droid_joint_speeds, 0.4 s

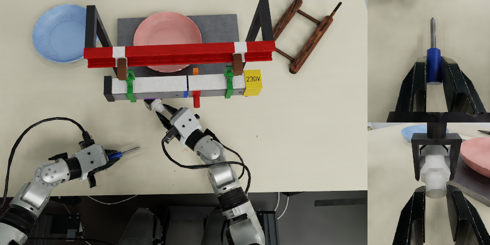R joints -36 -7 17 18 11 15 22, 388 38 70, 67 72 -17, 74 -68 1, 20. L joints -22 76 -37 -2 -42 -3 -39, 277 155 39, 38 -72 -59, -92 -39 -11, 14. Camera 136 -21 830, 28 1 -96, 2 -100 0

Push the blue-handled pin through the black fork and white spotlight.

[0.00, 0.00, 0.00, 0.00, 0.00, 0.00, 0.00, 1.00, -0.10, -0.16, 0.02, -0.71, 0.20, 0.72, 1.36, 1.00]
